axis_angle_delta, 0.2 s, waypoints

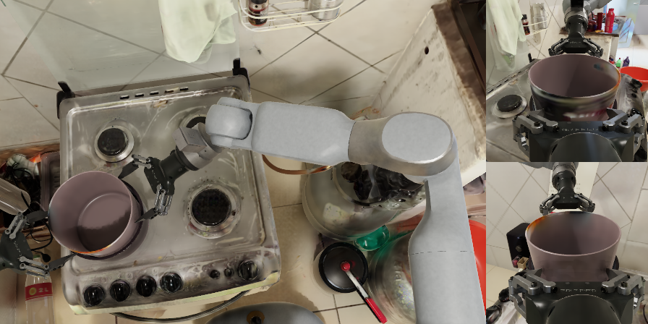R 418 262 143, -29 85 -45, 95 32 0, 102. L 371 384 148, 35 -82 -45, -92 -39 0, 102. Camera 153 46 1030, 33 -5 -94, -16 -99 0

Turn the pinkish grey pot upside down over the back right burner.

right position: -0.8 0.9 4.0; rotation: 0.70 0.15 0.69 2.2
left position: 0.3 -0.9 3.6; rotation: -0.31 -0.50 -0.81 2.0
